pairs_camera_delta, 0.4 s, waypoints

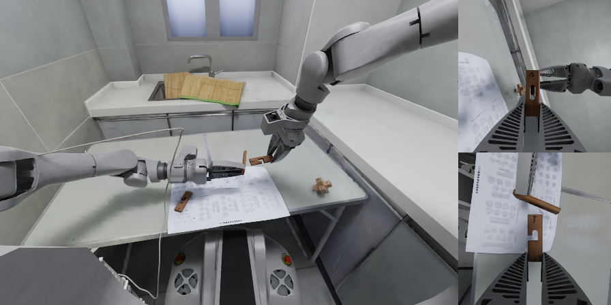R 158 16 673, -16 60 78, -25 -79 56, 26. L 37 59 641, 99 -1 12, 10 -59 -80, 26. Base. Camera 554, 1 -81 -59

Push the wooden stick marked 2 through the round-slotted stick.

R: position x=-2 y=-1 z=+0 rotation rx=+0.1 ry=-0.1 rz=+0.0 grip=-26 | L: position x=+1 y=-2 z=+1 rotation rx=+0.1 ry=-0.1 rz=-0.1 grip=-26 | base forward=+0 left=+0 turn_left=+0.0
